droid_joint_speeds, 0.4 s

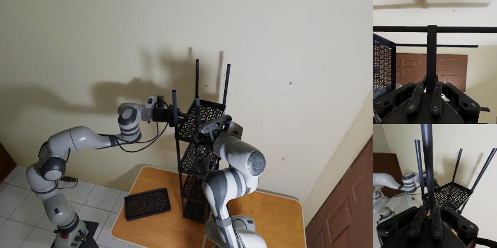R joints 13 -70 6 -109 22 105 -14, 140 -294 868, 75 53 -39, 60 -80 7, 16. L joints -44 2 -13 -86 -86 145 -5, 337 -201 771, -4 -100 0, 0 0 100, 28. Camera -585 -351 1545, 74 12 -66, 15 -99 -1

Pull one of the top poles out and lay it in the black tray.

[0.02, -0.03, 0.23, 0.02, -0.03, -0.21, 0.01, 1.00, 0.00, 0.00, 0.00, 0.00, 0.00, 0.00, 0.00, 1.00]
